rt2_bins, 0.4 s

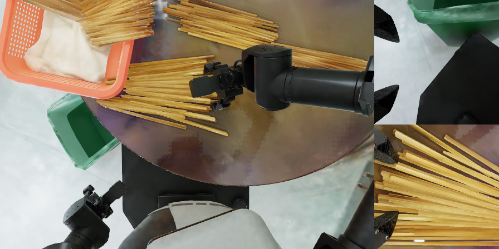R 362 -61 2, -6 30 -95, 98 22 1, 81. L -35 335 -249, -3 10 -99, -78 -62 -4, 76. Camera 295 34 1040, -4 -3 -100, -1 -100 3

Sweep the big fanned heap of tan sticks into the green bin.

0 126 134 129 130 128 128 33 128 128 128 128 128 128 42
